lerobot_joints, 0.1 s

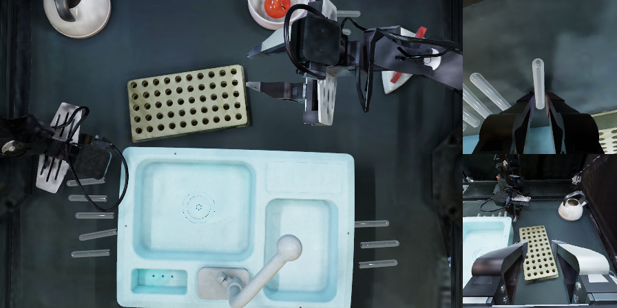R joints -29 -13 29 57 27 -67, 140 -29 268, 4 86 -50, 100 -4 1, 32. L joints 19 -15 71 -31 21 62, 33 262 13, -9 -32 -94, 96 -28 0, 9. Camera 3 1 875, 4 0 -100, 1 -100 0
{"right_j1.pos": -29.2, "right_j2.pos": -12.5, "right_j3.pos": 28.6, "right_j4.pos": 57.0, "right_j5.pos": 26.7, "right_j6.pos": -67.3, "right_grip.pos": 54, "left_j1.pos": 19.4, "left_j2.pos": -15.3, "left_j3.pos": 70.8, "left_j4.pos": -30.8, "left_j5.pos": 20.6, "left_j6.pos": 62.1, "left_grip.pos": 14}

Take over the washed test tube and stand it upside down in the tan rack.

{"right_j1.pos": -29.2, "right_j2.pos": -12.5, "right_j3.pos": 28.6, "right_j4.pos": 57.0, "right_j5.pos": 26.7, "right_j6.pos": -67.3, "right_grip.pos": 53, "left_j1.pos": 19.8, "left_j2.pos": -16.2, "left_j3.pos": 70.6, "left_j4.pos": -29.6, "left_j5.pos": 21.8, "left_j6.pos": 61.4, "left_grip.pos": 0}
